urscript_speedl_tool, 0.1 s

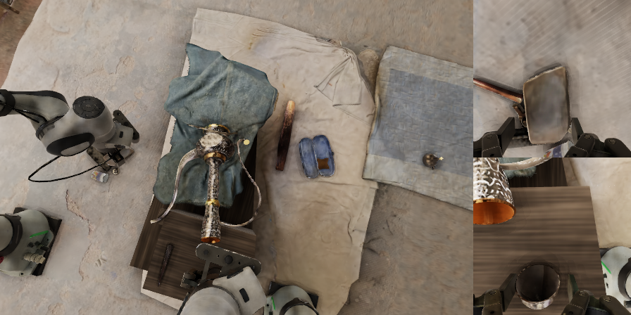R -40 689 -167, 1 100 0, 96 -1 -29, 63. L -449 1003 182, -22 96 -18, 65 0 -76, 70. Camera 1045, 0 99 17, 100 0 0

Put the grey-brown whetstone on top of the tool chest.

speedl(in_tool([-0.001, 0.000, 0.013, -0.03, -0.01, 0.00]), a=5) # right
rq_move(71) # right
speedl(in_tool([-0.002, -0.001, 0.017, 0.00, 0.00, 0.00]), a=5) # left
rq_move(53) # left
